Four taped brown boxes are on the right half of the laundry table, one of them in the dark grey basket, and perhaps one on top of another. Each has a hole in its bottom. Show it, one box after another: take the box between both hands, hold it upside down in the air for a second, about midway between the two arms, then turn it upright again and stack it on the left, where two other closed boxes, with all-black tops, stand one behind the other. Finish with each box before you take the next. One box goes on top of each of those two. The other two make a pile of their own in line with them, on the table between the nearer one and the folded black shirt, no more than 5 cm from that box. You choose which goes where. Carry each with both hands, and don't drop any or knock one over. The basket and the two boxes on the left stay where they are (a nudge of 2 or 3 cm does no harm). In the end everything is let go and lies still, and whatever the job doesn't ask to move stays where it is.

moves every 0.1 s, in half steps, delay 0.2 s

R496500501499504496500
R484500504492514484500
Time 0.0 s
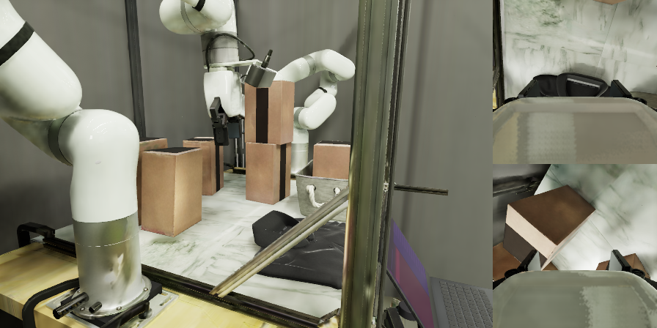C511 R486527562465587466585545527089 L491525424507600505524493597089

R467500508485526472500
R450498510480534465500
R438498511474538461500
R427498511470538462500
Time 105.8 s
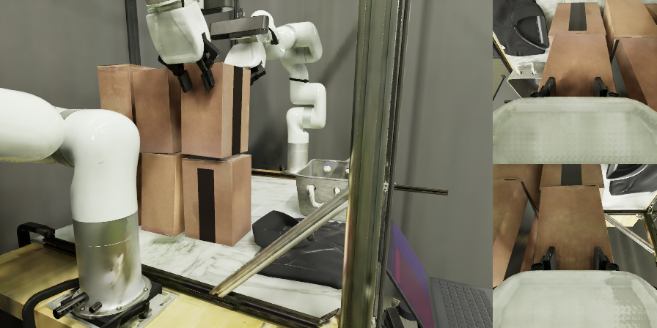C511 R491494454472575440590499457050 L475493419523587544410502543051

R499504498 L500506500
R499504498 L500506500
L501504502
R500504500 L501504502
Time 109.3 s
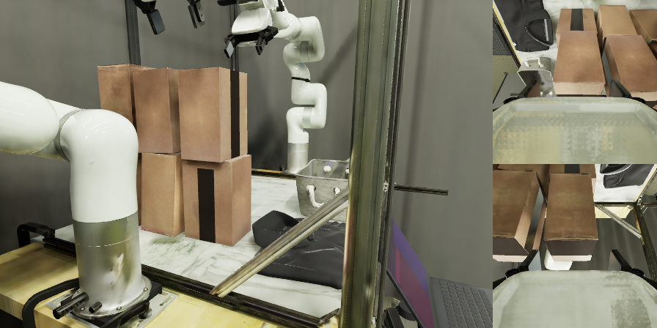C511 R497468466472574439591499458088 L469467406522587545409501542088

hold
hold
hold
hold
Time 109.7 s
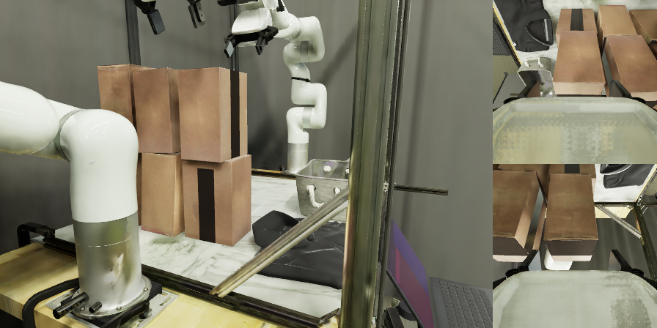C511 R497468466472574439591499458088 L469467406522587545409501542088

done
